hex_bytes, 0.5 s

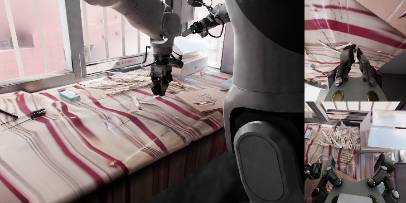R 168 173 1128, -63 56 54, 66 3 75, 121. L 36 345 866, 0 100 0, 78 0 -63, 4. Camera 397, 0 40 92, 100 -1 0

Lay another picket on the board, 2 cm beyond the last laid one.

800800800800800800000AAEA2F7FB7FF80D9F7FFF
